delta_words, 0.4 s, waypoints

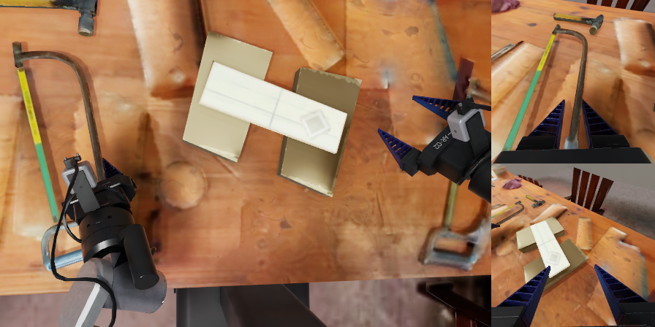R 377 655 126, -54 59 60, 74 -1 67, 89. L -166 819 42, -29 65 70, 93 0 38, 35. Camera 850, 15 99 6, 99 -15 0

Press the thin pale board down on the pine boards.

R left 90 down 80 away 1 tipaway 5 cw 7 tipleft 5 close 28 L right 31 up 65 away 44 tipnear 1 cw 6 tipright 13 close 35
